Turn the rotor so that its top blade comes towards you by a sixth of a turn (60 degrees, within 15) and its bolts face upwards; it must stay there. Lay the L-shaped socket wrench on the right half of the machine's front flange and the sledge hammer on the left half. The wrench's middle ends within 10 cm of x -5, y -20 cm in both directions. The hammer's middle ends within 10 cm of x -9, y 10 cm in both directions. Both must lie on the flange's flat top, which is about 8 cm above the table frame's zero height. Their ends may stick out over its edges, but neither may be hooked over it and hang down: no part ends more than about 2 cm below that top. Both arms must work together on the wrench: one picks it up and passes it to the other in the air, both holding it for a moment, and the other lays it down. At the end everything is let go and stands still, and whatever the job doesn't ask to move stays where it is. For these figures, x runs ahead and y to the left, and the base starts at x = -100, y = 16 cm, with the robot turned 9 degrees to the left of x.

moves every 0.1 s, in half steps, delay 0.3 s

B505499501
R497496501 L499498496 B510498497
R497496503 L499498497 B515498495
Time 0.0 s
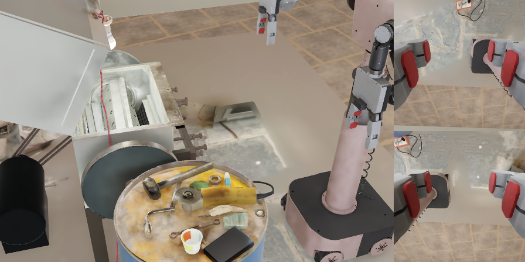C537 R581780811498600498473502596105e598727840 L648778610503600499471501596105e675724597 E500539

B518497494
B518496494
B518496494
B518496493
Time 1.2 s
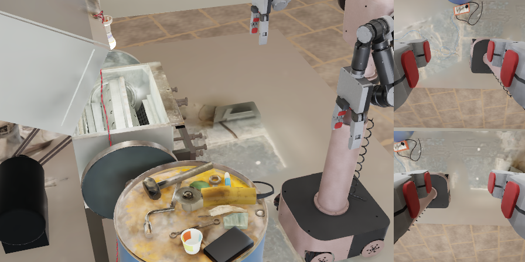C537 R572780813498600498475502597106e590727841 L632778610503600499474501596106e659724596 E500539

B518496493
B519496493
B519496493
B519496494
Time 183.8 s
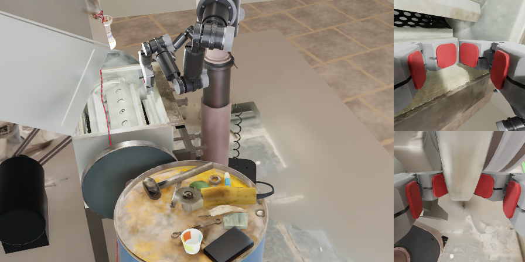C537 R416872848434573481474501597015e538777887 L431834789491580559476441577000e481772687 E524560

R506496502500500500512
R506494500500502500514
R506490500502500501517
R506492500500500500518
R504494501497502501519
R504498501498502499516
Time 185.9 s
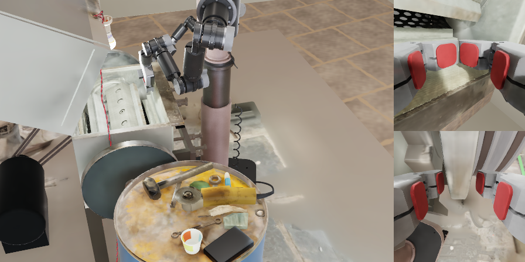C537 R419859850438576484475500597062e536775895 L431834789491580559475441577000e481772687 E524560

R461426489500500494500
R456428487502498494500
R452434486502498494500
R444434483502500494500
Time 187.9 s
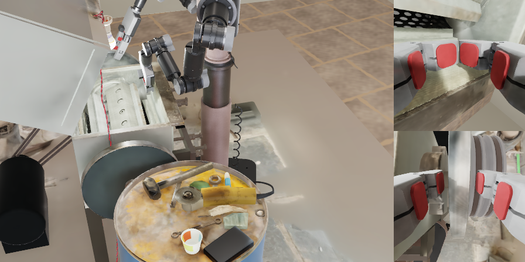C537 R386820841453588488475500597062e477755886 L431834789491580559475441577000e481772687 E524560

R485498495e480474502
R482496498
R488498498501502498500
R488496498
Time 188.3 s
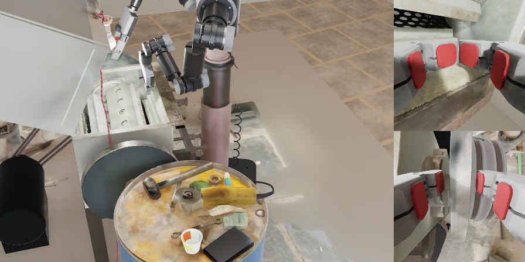C537 R382818839455588487474500596062e474750884 L431834789491580559475441577000e481772687 E524560

R489496496
R491498497
R492498497
R494498498501498498500e491484503
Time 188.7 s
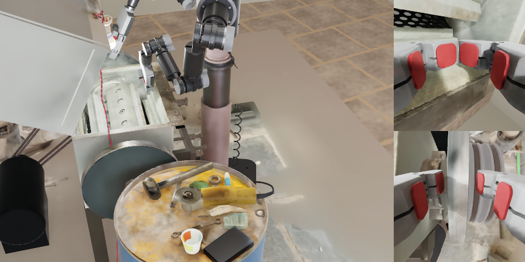C537 R379818839456589489475500597062e471747883 L431834789491580559475441577000e481772687 E524560

R492500497e489482502
R492498499
R494498500
R494500498
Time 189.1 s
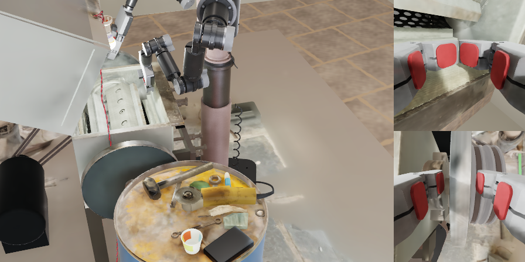C537 R378818838456589488474501597062e470745883 L431834789491580559475441577000e481772687 E524560

R498500499500500500490
R500500500500500500490
hold
hold
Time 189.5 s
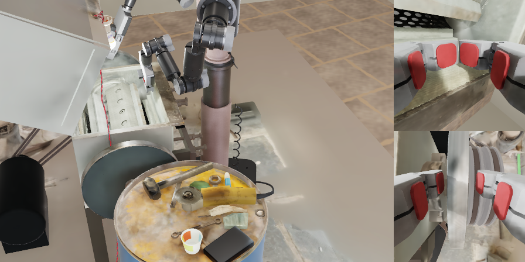C537 R376818838457589488474500597062e469744883 L431834789491580559475441577000e481772687 E524560

hold
hold
hold
hold
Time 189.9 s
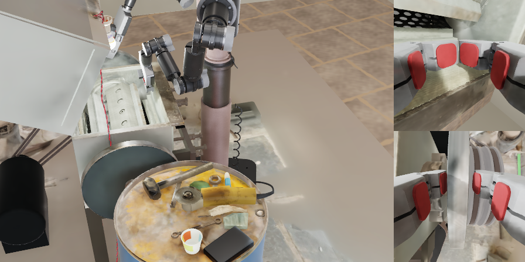C537 R376818838457589488474500597050e469744883 L431834789491580559475441577000e481772687 E524560

hold
R500500500500500500494
R500500500500500500494
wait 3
R500500500500500500496
hold
R498500499500500500509
hold
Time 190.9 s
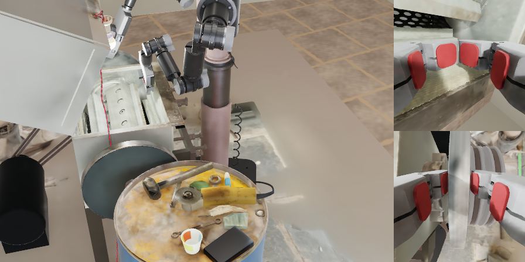C537 R376818838457589488474501597041e469744882 L431834789491580559475441577000e481772687 E524560

R500502500500500500494
R500504500500500500495
R498502499500498500510
R500500500500500500500
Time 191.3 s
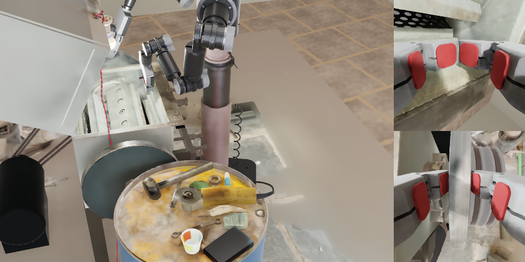C537 R376818838457589488474501597034e469744882 L431834789491580559475441577000e481772687 E524560

R500500500500500500500 B500500500
R499498504500498500507
hold
hold
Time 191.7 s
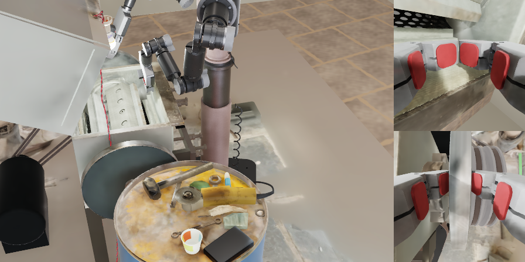C537 R376819838457589488475501597032e469744882 L431834789491580559475441577000e481772687 E524560

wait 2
R499502502502502501494
R499502502503504499494
R501502503503500499506
R500500500
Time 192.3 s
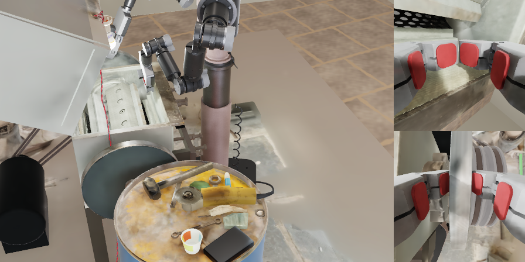C537 R376819837457590488474501597029e468743882 L431834789491580559475441577000e481772687 E524560

R499504502
R497504501
R500504500500500500496
R500502500
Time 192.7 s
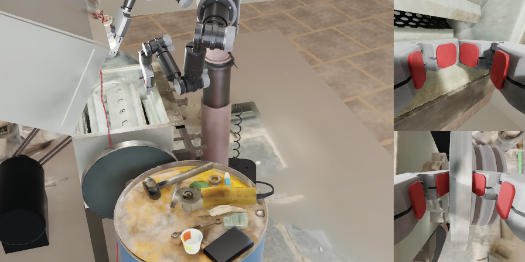C537 R376819837458590489475500597024e468743881 L431834788490580559475441577000e481772687 E524560

R499504502500500500505
hold
R499502502500500500495
R497504501
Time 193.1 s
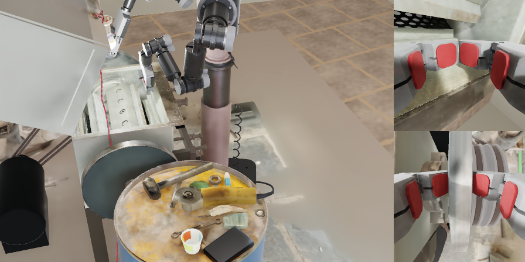C537 R376820837458590489475500597018e468743881 L431834788490580559475441577000e481772687 E524560

hold
R500500500502498501507
R500498500502498501505
hold
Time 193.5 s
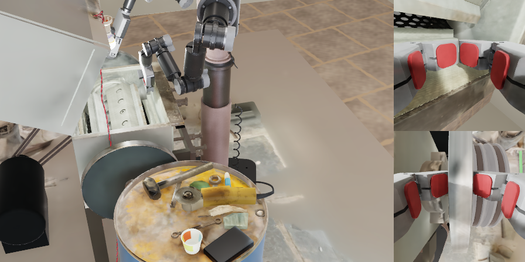C537 R375821837458590489476501597014e468744881 L431834788490580559475441577000e481772687 E524560

hold
R500500500500500500505
R500500500500500500505
hold
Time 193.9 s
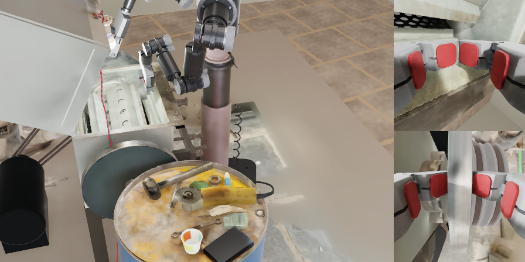C537 R376821838458590489475500597015e468743881 L431834788490580559475441577000e481772687 E524560

hold
R501500503
R503500503
R508500503
R510500501
R514502503499500502505
R517502506499500504505
R521504507499500502505
R525504509499498502506
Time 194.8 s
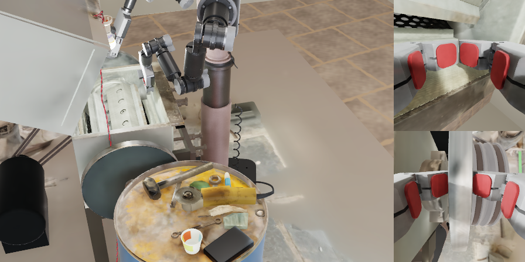C537 R377821838457590489476500597015e469745882 L431834788490580559475441577000e482772687 E524560

R526504509499498504506
R526508509499500502505
R514506507500500500506
R516504508499500502505e522522499
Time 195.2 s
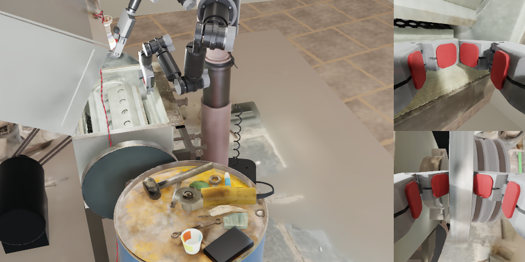C537 R381821839455589488475501597015e472749885 L431834788490580559475441577000e482772687 E524560

R525506508e529532502
R526510505499500502500
R528510505499500504506
R528512510499500504506
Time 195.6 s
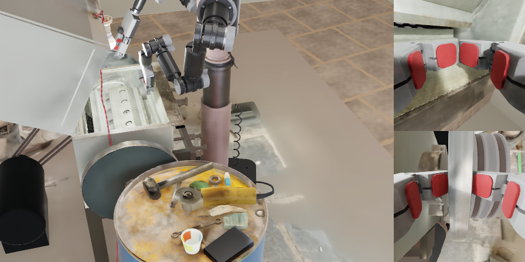C537 R385822840454588488475500597015e477754888 L431834788490580559475441577000e481772687 E524560

R528514510499500502505
R519510507
R519510507e523520495
R522512510501500503500e533526497
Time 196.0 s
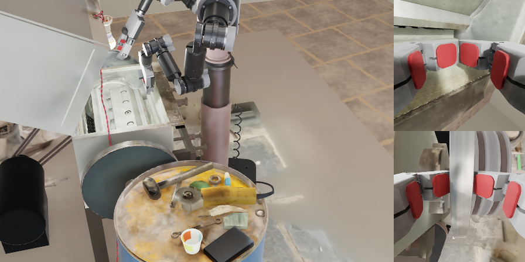C537 R389823841451586487475501597015e482759890 L431834788490580559475441577000e482772687 E524560

R516510503
R518512504
R523514508499502502500
R524516510
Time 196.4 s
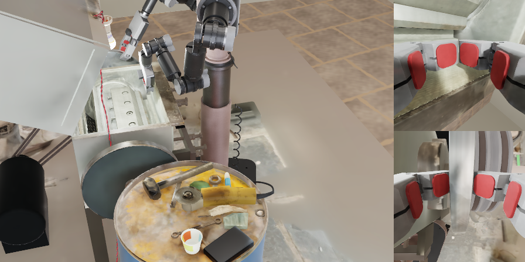C537 R393825842450586487474500597014e487763890 L431834788490580559475441577000e482772687 E524560

R526520509499500502500
R519514507e532518500
R519514507500500500500e531518496
R523518508497502501500
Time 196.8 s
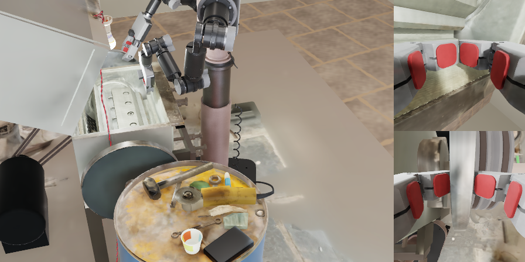C537 R396827842448584486475500597014e492766892 L431834788490580559475441577000e482772687 E524560

R515512505
R517514506
R521520507499500502500
R521522507
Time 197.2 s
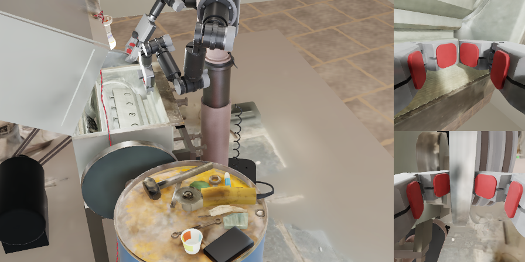C537 R400830844447583486474500597014e498769892 L431834788490580559475441577000e481772687 E524560

R525524508499502502500
R521522507
R521524507499500502500
R514518507
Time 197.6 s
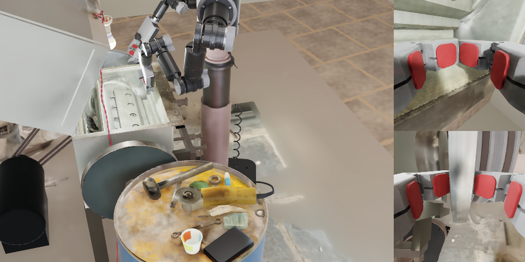C537 R403833844445582485474501597014e504771894 L431834788490580559475441577000e481772687 E524560

R514516507
R515516505
R513516505499502502500e527508496
R509512503e523506495
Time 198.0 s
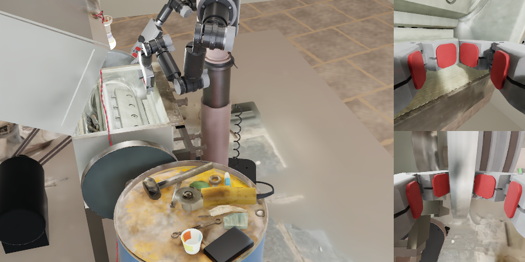C537 R406836845444581485474500597014e510772896 L431834788490580559475441577000e481772687 E524560

R509512503
R509512503
R509512503
R508512503
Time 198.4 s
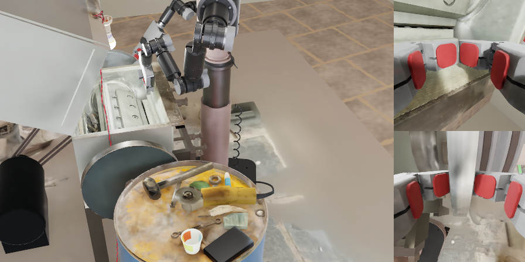C537 R408839846443581485475500597014e514774895 L431834788490580559475441577000e481772687 E524560

R508512503499500502500
R507510504
R509510503
R508510503
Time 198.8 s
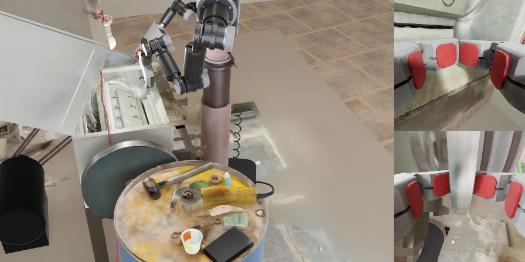C537 R409841846442580485475500597014e516774896 L431834788490580559475441577000e481772687 E524560

R506510502
R506508502
R506506502
R506506502
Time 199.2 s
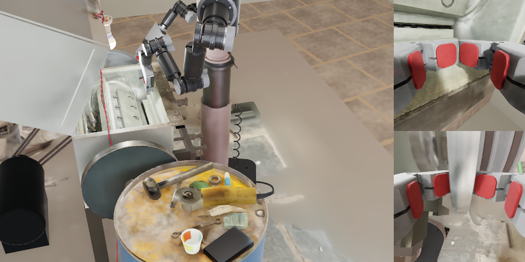C537 R410843846442580484474500597014e519774896 L431834788490580559475441577000e481772687 E524560

R503506503
R503506503
R506506502
R506506502499502502500
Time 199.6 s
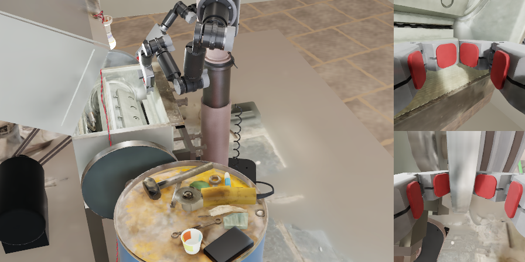C537 R411843846442580484474500597014e519774896 L431834788490580559475441577000e481772687 E524560

R504506501
R506508502
R506508502
R506508502
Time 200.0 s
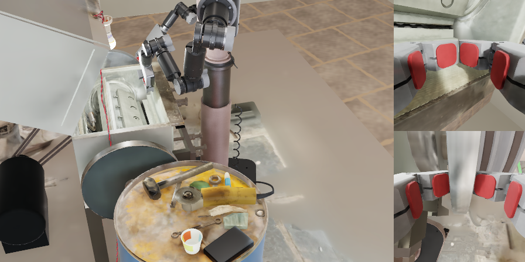C537 R411844847441579484474500597014e521774896 L431834788490580559475441577000e481772687 E524560

R505508504
R503506503
R504504501
R504502501
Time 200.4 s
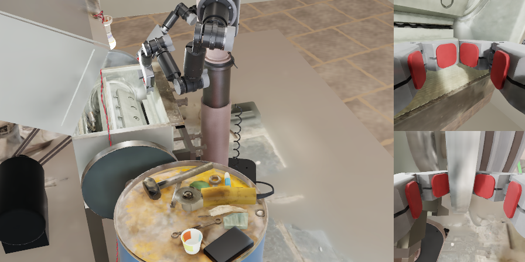C537 R411845847441579485475500597014e522775896 L431834788490580559475441577000e481772687 E524560

hold
hold
hold
hold
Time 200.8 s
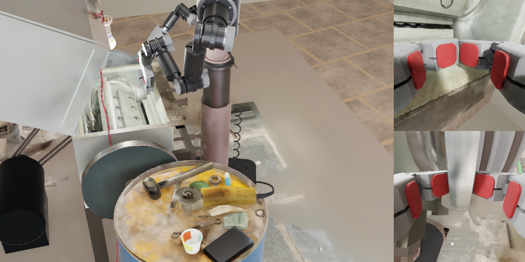C537 R412845847441579485475500597014e522775896 L431834788490580559475441577000e481772687 E524560

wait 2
R502504501
R502504501
R503504503
R505506504
R506510502
R506512502499500502500
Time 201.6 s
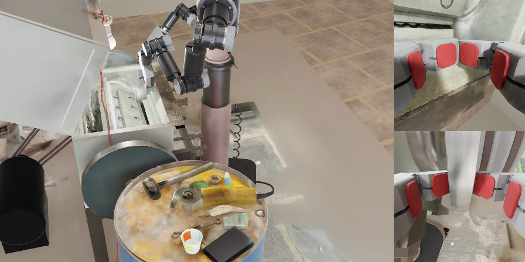C537 R412846847441579485475500597014e522775896 L431834788490580559475441577000e481772687 E524560

R508512503
R509516503
R508516503
R509518503498502499500
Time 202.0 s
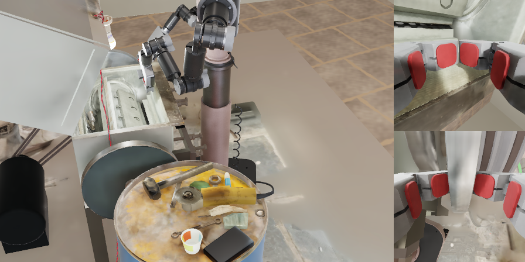C537 R412847847440578484474500597014e524775897 L431834788490580559475441577000e481772687 E524560

R509518503497502501500
R509518503
R508518503
R505516504499500502500
